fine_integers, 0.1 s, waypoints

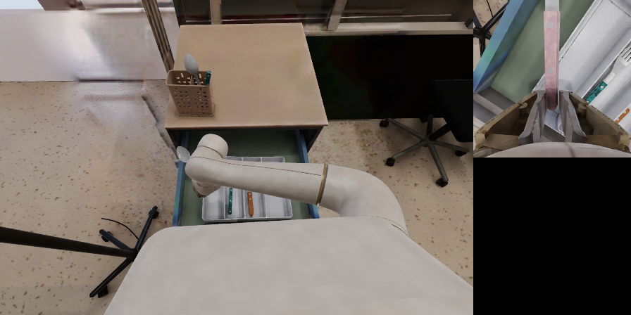R 433 123 697, 4 12 -99, 54 -84 -8, 13. Camera 171 29 1454, 46 -3 -89, -6 -100 0
43325,12323,69676,-29125,-8475,-1138,1281

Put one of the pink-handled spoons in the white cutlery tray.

37216,11155,66911,-28776,-5362,1502,0
